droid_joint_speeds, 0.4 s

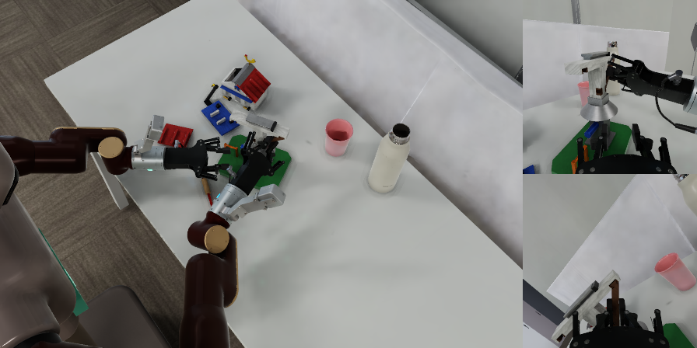R joints 40 22 -72 -81 88 -39 -12, 578 7 158, 93 35 12, 33 -62 -71, 10. L joints -6 33 34 -92 -30 -12 -9, 488 67 98, 78 -63 0, -63 -78 -1, 36. Camera 154 -519 1218, 30 39 -87, 80 -60 0

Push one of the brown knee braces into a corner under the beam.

[0.00, -0.01, 0.00, 0.02, 0.00, -0.01, 0.00, 1.00, 0.00, 0.00, 0.00, 0.00, 0.00, 0.00, 0.00, 0.44]
